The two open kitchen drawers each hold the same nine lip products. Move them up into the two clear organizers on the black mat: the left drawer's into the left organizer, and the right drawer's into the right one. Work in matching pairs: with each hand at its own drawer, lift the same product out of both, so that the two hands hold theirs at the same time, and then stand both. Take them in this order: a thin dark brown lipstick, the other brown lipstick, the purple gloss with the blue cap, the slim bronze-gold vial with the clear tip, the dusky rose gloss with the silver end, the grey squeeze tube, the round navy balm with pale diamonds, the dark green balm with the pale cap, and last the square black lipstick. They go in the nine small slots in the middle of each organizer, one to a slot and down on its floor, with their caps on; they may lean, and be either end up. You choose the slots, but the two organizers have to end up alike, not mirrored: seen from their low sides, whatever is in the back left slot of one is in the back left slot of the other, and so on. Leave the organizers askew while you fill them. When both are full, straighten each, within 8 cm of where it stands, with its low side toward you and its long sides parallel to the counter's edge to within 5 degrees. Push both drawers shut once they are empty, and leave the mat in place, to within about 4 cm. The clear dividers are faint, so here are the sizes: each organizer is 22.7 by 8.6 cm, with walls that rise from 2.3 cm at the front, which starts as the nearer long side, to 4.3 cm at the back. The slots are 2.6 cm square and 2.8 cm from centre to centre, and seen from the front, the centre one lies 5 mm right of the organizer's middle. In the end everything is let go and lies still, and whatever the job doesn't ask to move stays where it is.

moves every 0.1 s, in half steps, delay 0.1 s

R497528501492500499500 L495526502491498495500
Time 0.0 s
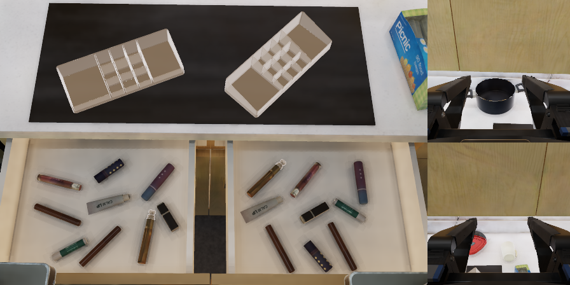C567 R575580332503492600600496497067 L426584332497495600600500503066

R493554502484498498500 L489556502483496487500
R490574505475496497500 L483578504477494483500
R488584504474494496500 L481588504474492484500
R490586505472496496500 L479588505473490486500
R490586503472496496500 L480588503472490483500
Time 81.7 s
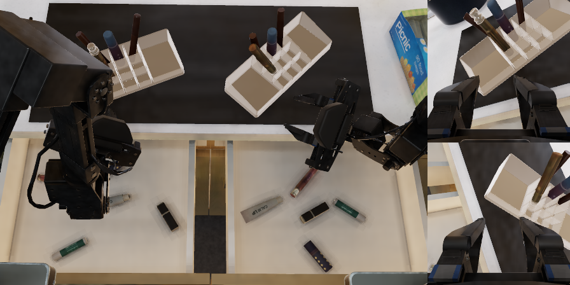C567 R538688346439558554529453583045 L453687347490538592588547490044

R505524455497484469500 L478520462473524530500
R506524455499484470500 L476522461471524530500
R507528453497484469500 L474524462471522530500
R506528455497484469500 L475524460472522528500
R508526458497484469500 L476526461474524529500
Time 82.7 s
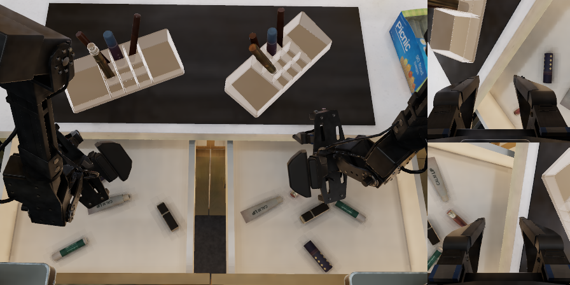C567 R542700331462583542483449585045 L446697334499568574546566441044

R514536458492482469500 L470532461472526528500
R515540456491484469500 L470534461472526528500
R516542459488484470500 L469536463473526526500
R514542463490482470500 L469540463473526526500
R517544468490482470500 L469544464471526525500
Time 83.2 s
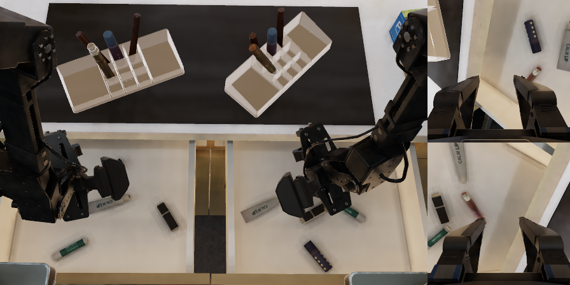C567 R545706326475590536462456582045 L442703329497578562520561424044

R514544473490482470500 L470544467473526526500
R514546475490484470500 L472546472473526526500
R515546478490484470500 L473546475472528523500
R513548482492482471500 L474548479472528523500
R513548483491482473500 L473548481472526522500
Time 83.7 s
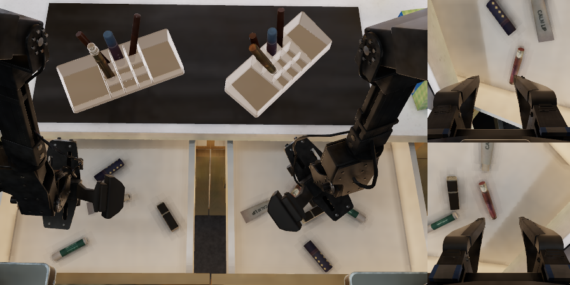C567 R548715323493595530440471575045 L437713325493588547486545412044

R509534486492490482500 L480534484482516514500
R508532486491492484500 L482530485482512513500
R509532488493492485500 L483528489484512513500
R507530488493490485500 L485528490485512511500
R505526487494492489500 L484526485486508510500
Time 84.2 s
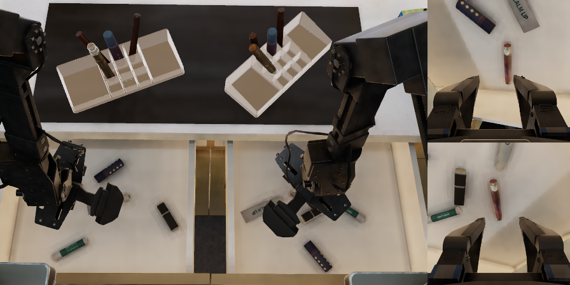C567 R550721323504596528430482570045 L435719325488592537468532411044

R503522486493494491500 L487520489489504506500
R504520489493496491500 L488518487489504506500
R504522491495494492500 L488520491489506506500
R502524488495494492500 L489522489486506508500
R502522488494494493500 L489520489489504506500
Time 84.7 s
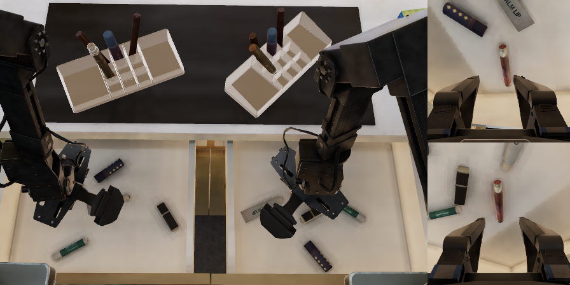C567 R551725324509596527427488567045 L434723325486593533460525412044

R501514487493496495500 L491512490492502503500
R503510486494498498500 L492508488
R501508487 L492506488
R502508488 L492504488
R503508486 L492504488
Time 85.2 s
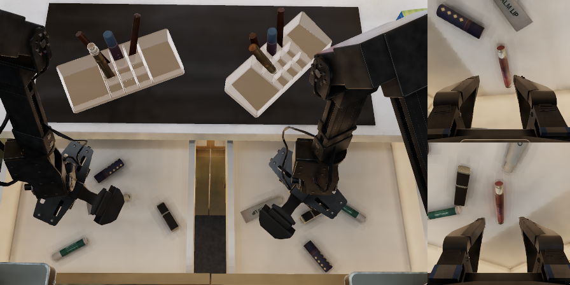C567 R551726324510596526425490566045 L433724326485594531457522412044

R504508484 L492504488
R502506490 L494504489
R501502492 L497502492
R498502495 L498500495
R500500496 L498500495
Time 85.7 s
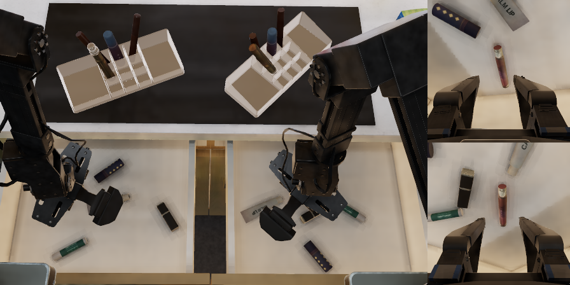C567 R552727323511596525425491566045 L433725325485594530458521412044

L500500496
L498500495
hold
hold
hold
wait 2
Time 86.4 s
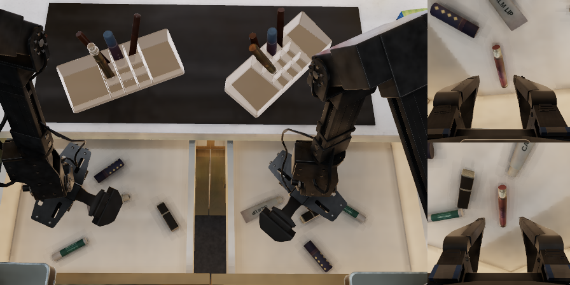C567 R551727323511596525425491565045 L432725324484594529458521412044

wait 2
R502526505501500498487 L497524507500498500491
R504550512501498498487 L493548512500496500491
R506562517500498500492 L491558522502496501494
R507560522 L493556525
R507548520 L497544525
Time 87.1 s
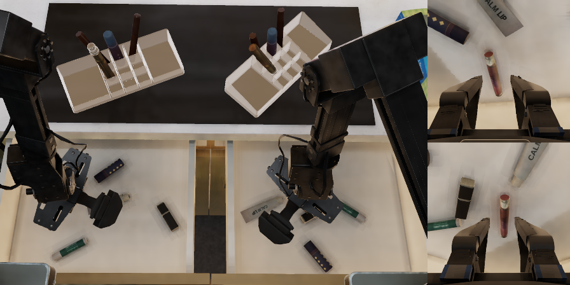C567 R552734323511596524423493564032 L431732324483595527459519411036

R508538518 L498536523
R505528515 L498526521
R505522510 L500520517
R505514510502502501485 L501512515503500499481
R505508510502504501485 L501508513503502499481
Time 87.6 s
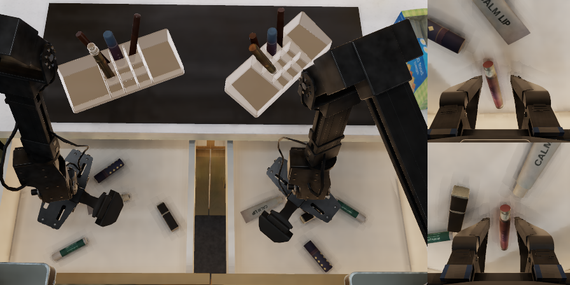C567 R552741325511597524424493564032 L430739326483595528460519410036

R503506508503502499491 L502504511503502499489
R503504510 L502502511
R503504508502502501490 L503502514503500499489
R502504507502502501490 L502502511503498499489
R502502505500502500494 L502502507502500501493
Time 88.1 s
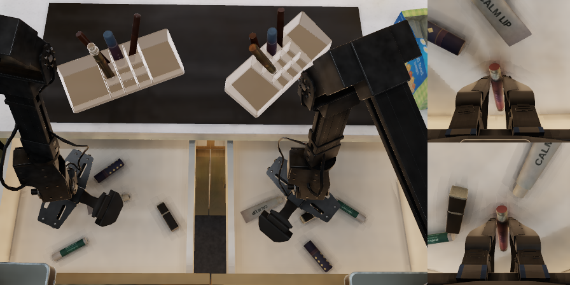C567 R553742325511596524424492564014 L430739327484595528459519411015

R502502505500502500494 L502500507502500501493
R501502503500500500494 L502500507502500501493
R500490500 L506488502
R500476494 L507476498
R495446490 L511448489
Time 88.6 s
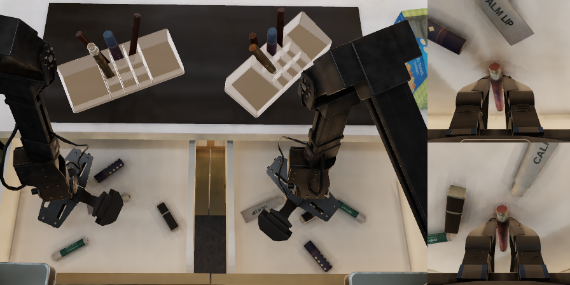C567 R553742326511596525424492564014 L430739327483594528459520411015

R492420482 L516422485
R489436489 L518440487
R490466492 L511468494
R493486495 L506486496
R496490499 L504490500
